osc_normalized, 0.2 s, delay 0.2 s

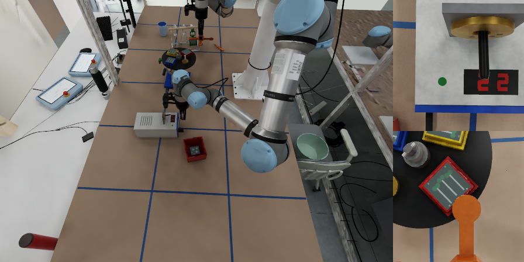R 375 -116 312, -1 8 -100, -3 -100 -8, 44. L 461 409 125, 0 0 -100, 4 -100 0, 0. Camera 377 1107 1048, 1 -55 -83, -100 -3 1

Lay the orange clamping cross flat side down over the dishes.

[0.002, -0.001, -0.001, 0.000, 0.000, 0.000, 0.90, 0.000, 0.000, 0.000, 0.000, 0.000, 0.000, 1.00]
